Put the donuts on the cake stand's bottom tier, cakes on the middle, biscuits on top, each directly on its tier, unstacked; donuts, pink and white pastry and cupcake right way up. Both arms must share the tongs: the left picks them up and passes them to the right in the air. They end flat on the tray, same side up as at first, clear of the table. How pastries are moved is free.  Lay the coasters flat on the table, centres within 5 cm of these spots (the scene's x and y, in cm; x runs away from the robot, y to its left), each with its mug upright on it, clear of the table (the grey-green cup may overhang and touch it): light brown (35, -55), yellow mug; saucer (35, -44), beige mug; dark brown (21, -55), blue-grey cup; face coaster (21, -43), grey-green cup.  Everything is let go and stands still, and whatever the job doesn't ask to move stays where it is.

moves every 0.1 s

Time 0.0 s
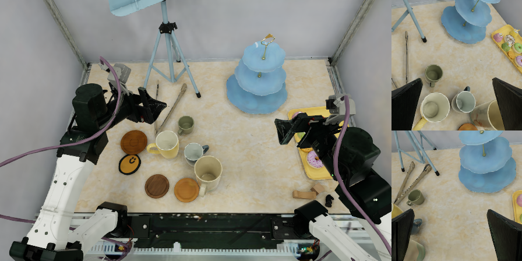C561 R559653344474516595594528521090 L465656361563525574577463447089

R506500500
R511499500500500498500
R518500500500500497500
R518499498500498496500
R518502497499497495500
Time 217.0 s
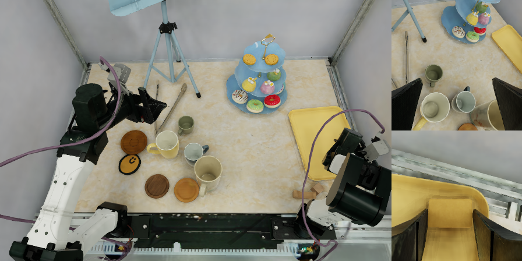C561 R640731342583553519523498403054 L465656361563525574577463448089

R500498502500499500495
R500498502500499500495
R500498501500499500506
R501498501
R501498502
R500498502
R500498502
R500498502
R501498502
R500498501
R500498502
R500498502
R500498501
R500498501
R500498501
R500498502
R500498502
R500498502
R501498501
R501498501
R500498501
R500498502
R500498502
R500498502
R500498501
R500498501
R501498501
R500488502
R500479502
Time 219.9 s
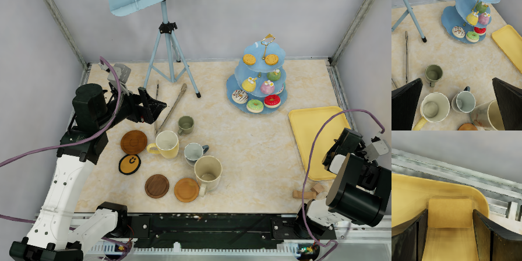C561 R640731341582553519524498403054 L465656361563525574577463448089

R501464502
R503450504
R496441511501496498500
R488441515499492498500
R474446523497485499500
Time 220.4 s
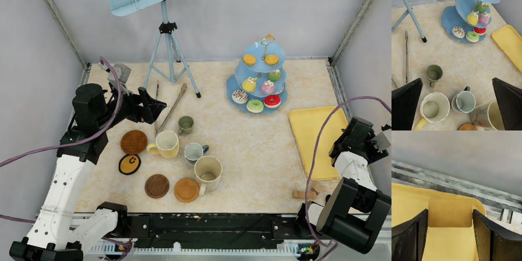C561 R639712346583550526528503404054 L465656361563525574577463448089

R464450532496479498500
R457454536496476498500
R453455538496476498500
R457461532497480498500
R462465527498483498500
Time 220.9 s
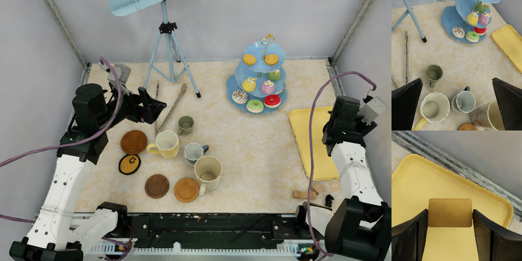C561 R622695361572549549555501417054 L465656361563525574577463448089

R467472522498486498500
R477479515498490498500
R476478517499491498500
R474477519499491498500
R468473523499489498500
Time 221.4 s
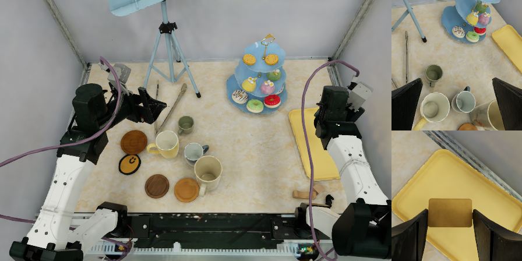C561 R611690367565549558567500426054 L465656361563525574577463448089

R476476518500492498500
R471469520501492497500
R465464524502490496500
R455452531504488494500
R454446533507489493500
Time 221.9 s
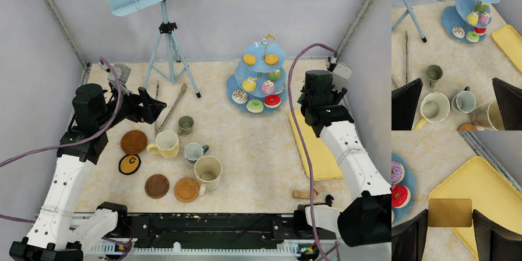C561 R593678379552547571581501441054 L465656361563525574577463448089

R458445531507490492500
R460446530507491492500
R465454528505492493500
R469462526503492494500
R472470523502492495500
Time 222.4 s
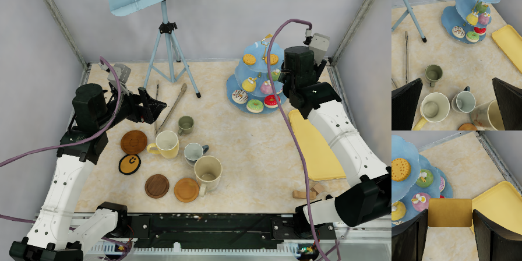C561 R575662392541539582589501455054 L465656361563525574577463448089

R482479515501495496500
R478482516500493497500
R473483519499490499500
R475484518499490499500
R473487519498489500500
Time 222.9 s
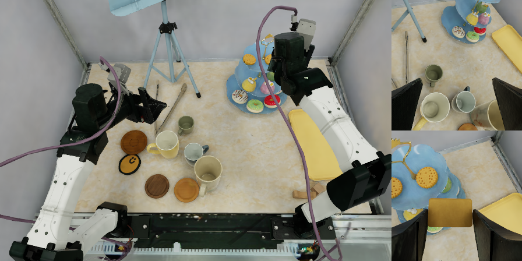C561 R567657399534539586593499464054 L465656361563525574577463448089

R474491517497489500500
R473491519498489500500
R473493519498488500500
R475498518498489500500
R477499519498490500500
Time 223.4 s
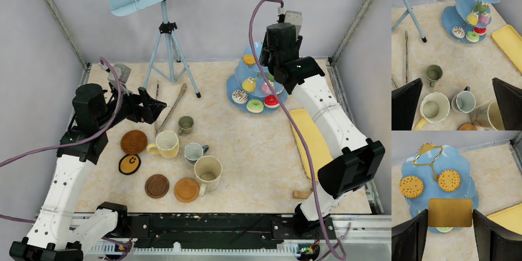C561 R559657406523543587597499475054 L465656361563525574577463448089

R481503518499492500500
R485506516500493500500
R491506512501495500500
R494503511503497500500
R498510513501499501500
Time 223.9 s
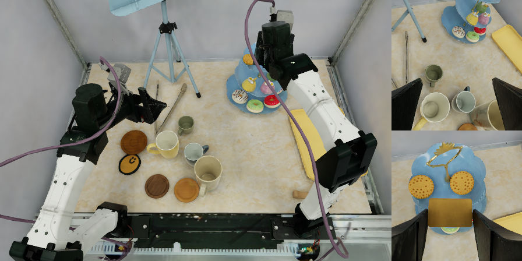C561 R555661410517546587598499481054 L465656361563525574577463448089

R500519515499500501500
R500517513
R501519512498501501500
R503517511499501501500
R503512510
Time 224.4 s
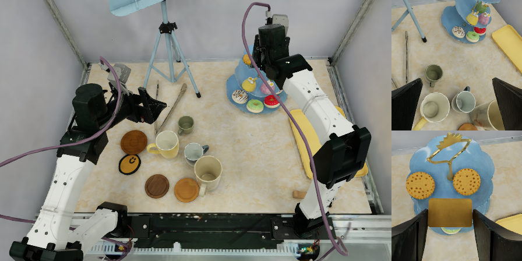C561 R554667413517549585598498482054 L465656361563525574577463448089

R503513509499502502500
R502512509
R502511508
R502507507500502502500
R502507506500502502500
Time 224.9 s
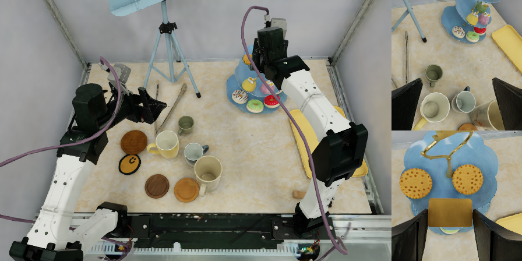C561 R554672414517552584598497482054 L465656361563525574577463448089

R502507506500503502500
R502508506500503502500
R503508506500503502500
R503506505500503502500
R503505505501502502500
